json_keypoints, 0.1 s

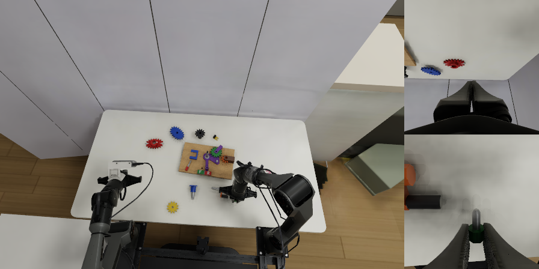R 158 -153 40, -24 1 -97, -11 -99 1, 13. L 221 324 186, 68 5 -73, -6 100 1, 0. Camera -95 6 1091, 49 0 -87, 3 -100 1
{"right": {"points": [186.7, -154.1, 156.2, 160.2, -136.3, 39.4, 156.5, -168.9, 39.9]}, "left": {"points": [139.4, 318.5, 273.8, 220.1, 334.4, 185.9, 221.3, 314.5, 185.7]}}

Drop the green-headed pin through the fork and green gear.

{"right": {"points": [212.9, -170.5, 160.4, 188.8, -153.1, 43.7, 182.6, -172.2, 43.9]}, "left": {"points": [139.4, 318.2, 273.7, 220.1, 334.2, 185.7, 221.3, 314.2, 185.5]}}
